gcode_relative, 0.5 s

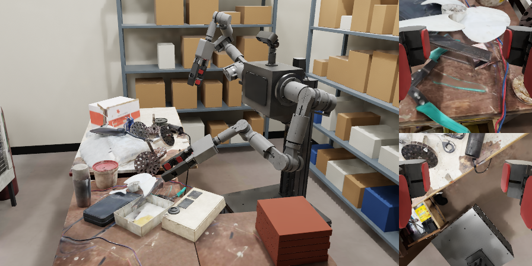R 272 -503 396, 33 1 -94, -65 -72 -24, 106. L 646 123 99, 83 -21 -52, -28 -96 -6, 106. Camera 1026 1679 889, -32 -88 -34, -94 34 0

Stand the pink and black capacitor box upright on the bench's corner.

T2 G91 G1 X0.9 Y-27.1 Z-56.3 A-3.7 B-11.0 C0.3 S106.0
